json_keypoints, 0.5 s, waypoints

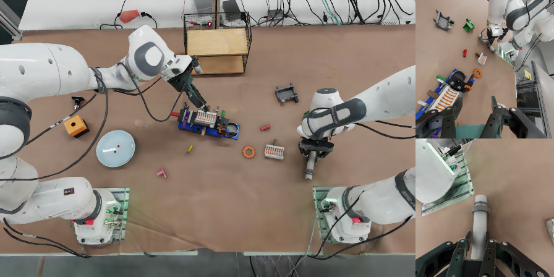R 196 -425 22, -54 -8 -84, 27 93 -26, 28. L 356 59 258, -40 -59 -71, -78 -18 59, 56. Camera -57 34 1055, 33 2 -94, -1 -100 -2
{"right": {"points": [260.5, -415.6, 122.7, 189.3, -447.3, 28.3, 202.2, -402.3, 15.8]}, "left": {"points": [403.4, 129.4, 342.5, 325.7, 52.1, 280.5, 385.6, 66.2, 235.0]}}

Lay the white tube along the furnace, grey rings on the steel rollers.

{"right": {"points": [262.2, -411.6, 197.0, 209.3, -430.3, 90.5, 211.7, -410.2, 87.7]}, "left": {"points": [403.5, 129.5, 342.4, 325.7, 52.2, 280.5, 385.5, 66.1, 235.0]}}
